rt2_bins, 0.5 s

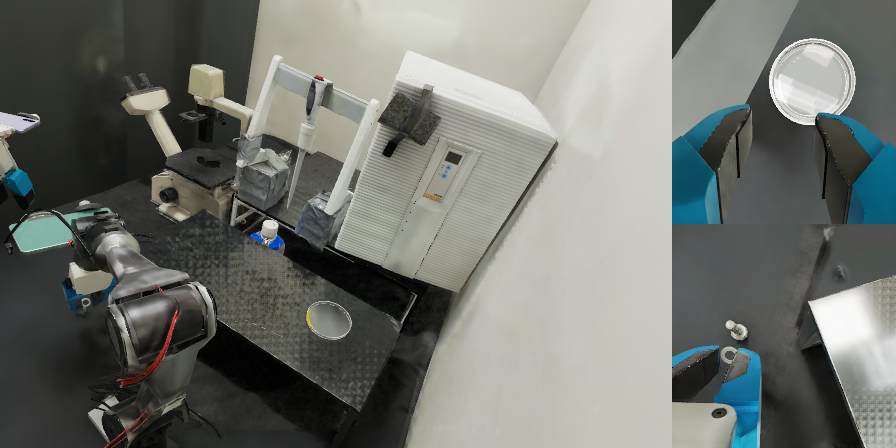R 142 19 74, 19 42 -89, 91 -42 0, 16. L 250 382 97, 27 13 -95, 39 -92 -1, 45. Camera -242 -525 782, 82 19 -54, 38 -88 27

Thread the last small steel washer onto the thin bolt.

0 128 128 128 128 128 128 251 128 128 128 128 128 128 184
